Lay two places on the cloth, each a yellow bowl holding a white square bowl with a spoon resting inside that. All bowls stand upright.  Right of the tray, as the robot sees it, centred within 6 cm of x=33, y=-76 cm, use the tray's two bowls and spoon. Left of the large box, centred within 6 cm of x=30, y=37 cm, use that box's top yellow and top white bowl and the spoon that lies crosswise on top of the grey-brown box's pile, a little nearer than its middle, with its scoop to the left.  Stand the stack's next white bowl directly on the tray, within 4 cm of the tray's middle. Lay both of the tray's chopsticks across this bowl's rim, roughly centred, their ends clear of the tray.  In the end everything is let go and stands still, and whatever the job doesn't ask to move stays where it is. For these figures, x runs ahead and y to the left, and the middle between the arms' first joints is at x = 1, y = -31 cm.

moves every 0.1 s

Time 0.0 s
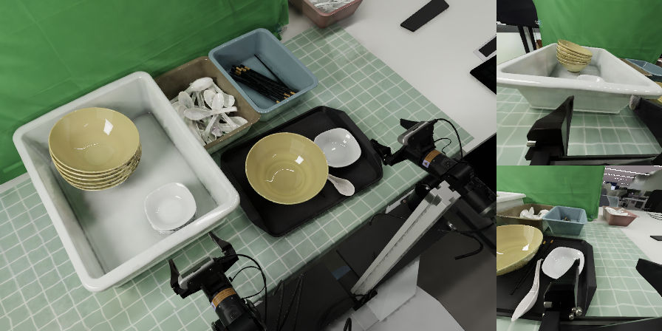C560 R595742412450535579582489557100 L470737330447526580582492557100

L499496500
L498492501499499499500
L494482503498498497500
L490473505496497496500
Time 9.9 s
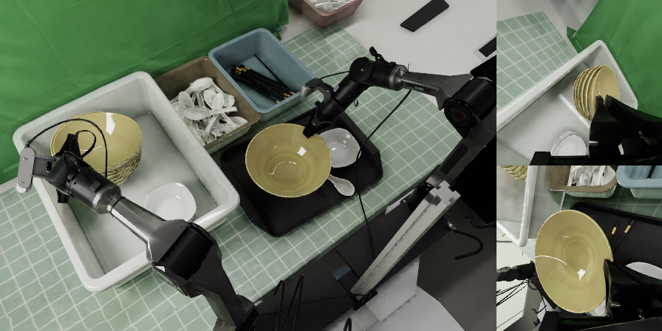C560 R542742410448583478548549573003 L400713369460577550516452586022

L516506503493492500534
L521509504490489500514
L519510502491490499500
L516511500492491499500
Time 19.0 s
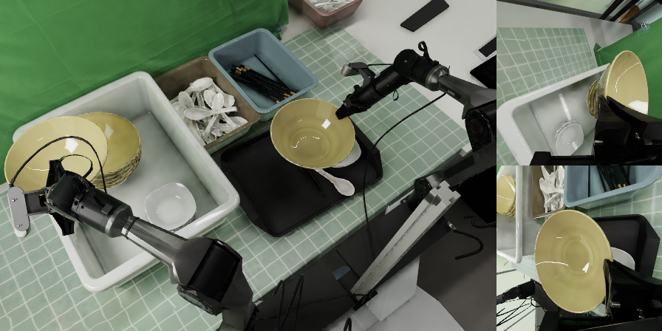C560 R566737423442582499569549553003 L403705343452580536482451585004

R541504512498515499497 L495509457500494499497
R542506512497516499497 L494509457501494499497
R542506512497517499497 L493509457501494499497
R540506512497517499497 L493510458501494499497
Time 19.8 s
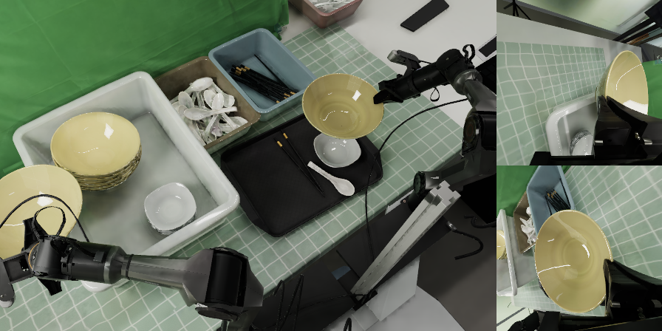C560 R592736435447582522584550520003 L397709314447580528467451581004

R540509512497518500497 L494515461501493499497
R540510513497518500497 L495520463501494499497
R539511514497518500497 L495525464501494499497
R539514515497519500497 L496529466502494499497
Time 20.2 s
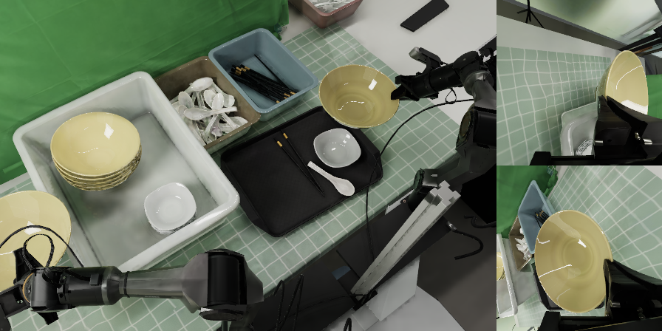C560 R604737439452582531587550503003 L395714301444580523461450577004

R540516517498519500497 L495532467502495499497
R540518518498519501497 L495536469502495499497
R539520517498518501497 L495539471502495499497
R536521516498516501497 L496542473502496498497
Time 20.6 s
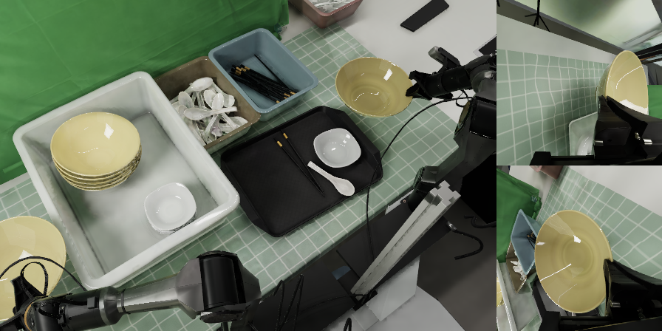C560 R616741445459582540585550484003 L393723291442579520457449575004

R535522516499515501497 L497544475502496498497
R529522513499512500497 L497545477502496498497
R524522510499509500497 L498546478502496498497
R515522506499505500497 L498546479502496498497
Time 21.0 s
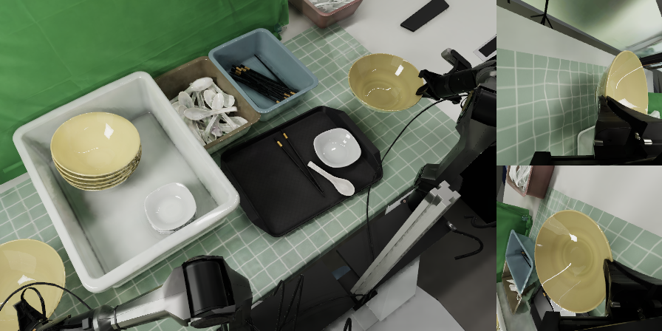C560 R626746450465582546582550473003 L392735283440578518454448572004

R508522502498503501497 L499545479502497498497
R502521499 L500542483502497498497
R500520497 L501538486502498497497
R500517497 L503533492502499497497
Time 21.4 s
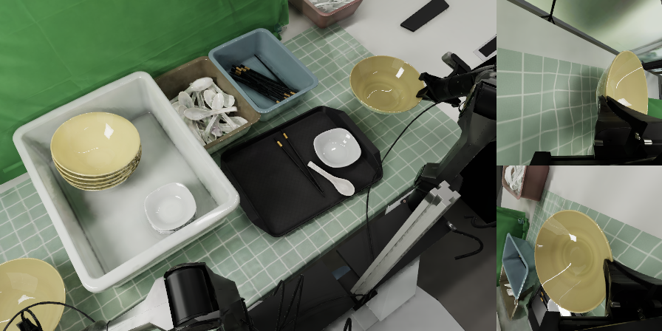C560 R627751451466582547581551471003 L390746277439578516452448571004

R500514497 L504529497502499497497
R499511496 L506526501503500497497
R499510496 L507524502503500497497
R499509496498500500527 L507520503503501497497
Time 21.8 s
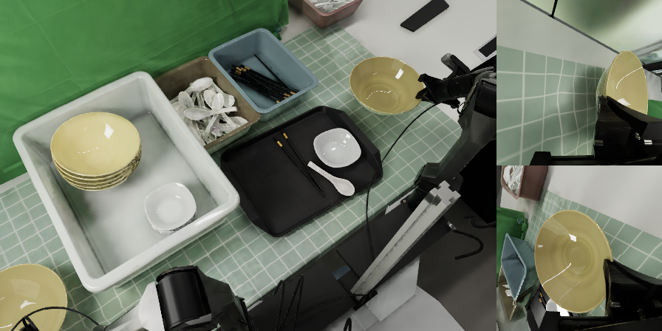C560 R627752451466581547581551471007 L389751276439578515452448571004

R499509496498500500527 L507517503503500497497
R499509495498499500518 L507514503503500497497
R499509494497499499500 L507513504503500496497
R501505494 L507512504503501496527
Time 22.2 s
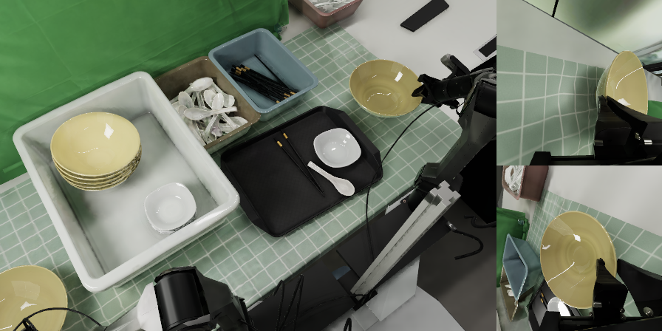C560 R626752451465581547581552471029 L389752275438577514452448570008

R502500494 L508512505503501496527
R504491491 L508512505503501496518
R507482490 L508512505503502496500
R507474488 L510509504502502496500
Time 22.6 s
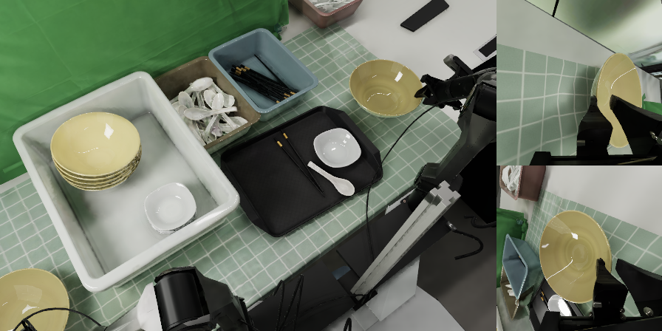C560 R628750449466582546580551469029 L389751275438577514451447569030

R508470488 L511506504502502496500
R506476490 L514497502502502497500
R504483493 L516490501501502497500
R502490495 L515489501
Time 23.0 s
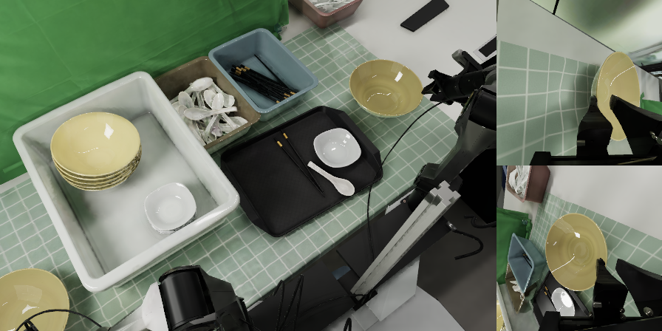C560 R630743446466582546580551469029 L392749275439578516450447569030

R501493497 L513490501
R501495498 L512491501
R501495499 L510491500
R501495499 L509492500
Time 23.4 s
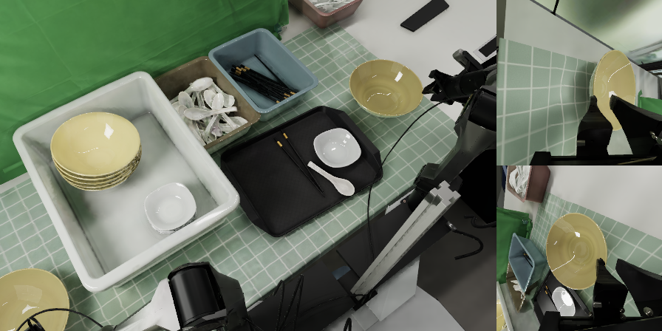C560 R630743446465582546580551469029 L395746275440578517450447569030

R501495499 L508493500
R501497499 L506494500
L506494500
L506493500
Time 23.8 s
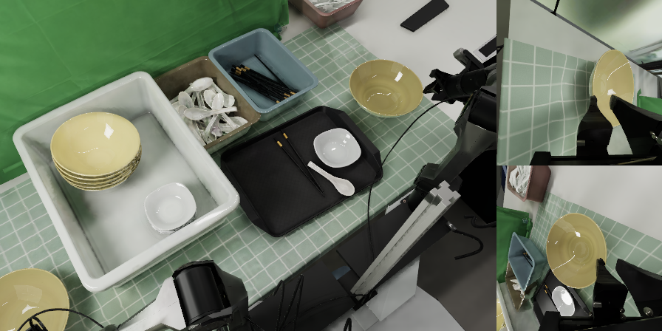C560 R630742446466582545581550470029 L396744275440579517450447569030

L505493500
L504495500
L502497500
L502498500
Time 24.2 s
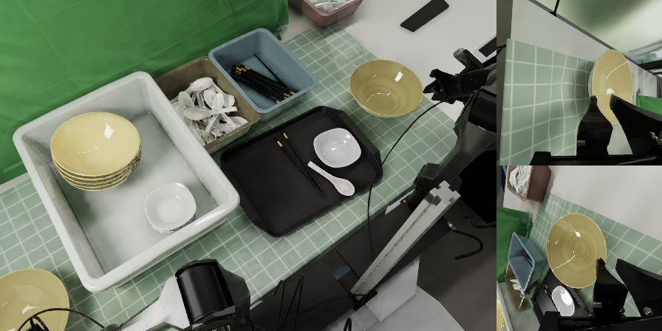C560 R630742446466582545581550470029 L397743275440579517450447569030

L502499500
L502499501
hold
hold
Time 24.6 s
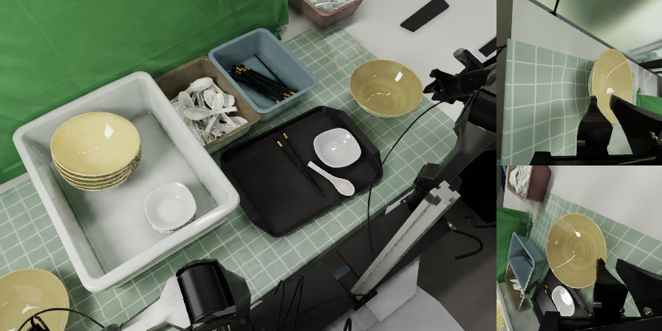C560 R630742446466582545581550470029 L397743275441579517450448569030

hold
hold
hold
L501498503500501500540
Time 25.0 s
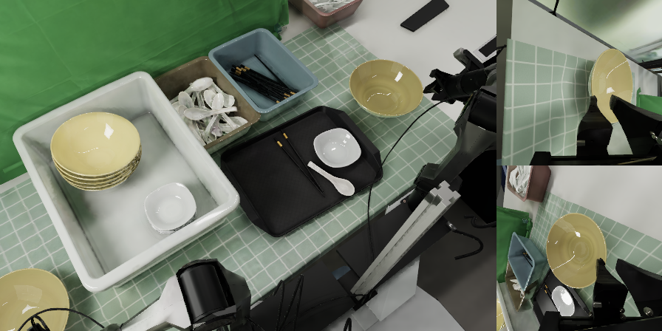C560 R630742446466582545581550470029 L397743275441579517450448569030

L503497506500502500540
L508493514499506500530
L512490520499509499510
L517488528499513499500
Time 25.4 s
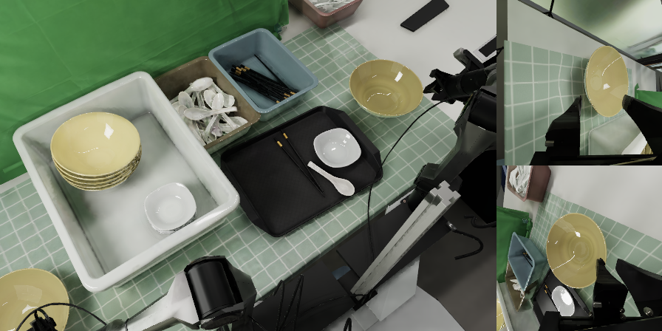C560 R630742446466582545581550470029 L399739278441578520455448573074

L520488533499515498500
R496500498500499499540 L522488536499517498500
R493499496500497498540 L523489536498518497500
R485500490499494495530 L524489537498519497500
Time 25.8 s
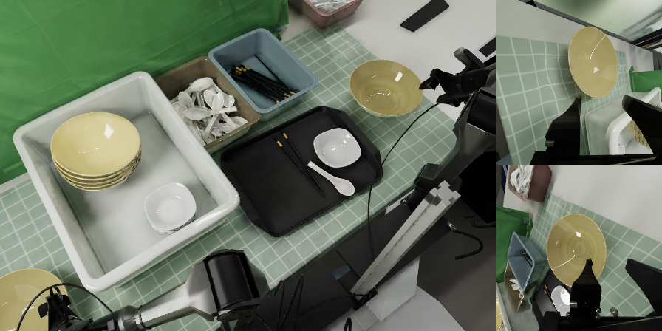C560 R630741445467582546582549472067 L406734289447579529468449580074

R477501484498492492511 L523488536498519498500
R470502478497489489500 L522485536498519499500
R467503476497487487500 L521484535498519499500
R466504476498486486500 L521484535498520499500
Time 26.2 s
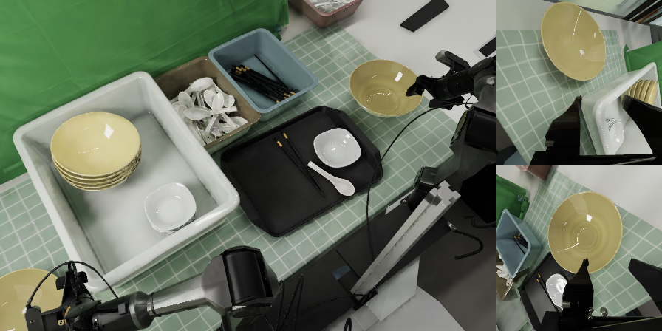C560 R621740439470586540590540481074 L413729299453581537482451585074

R467504476499485485500 L521484535498520499500
R467506476501485485500 L522485535498521500500
R468507476501484485500 L522486535498521500500
R469508477502483485500 L522489536497522500500
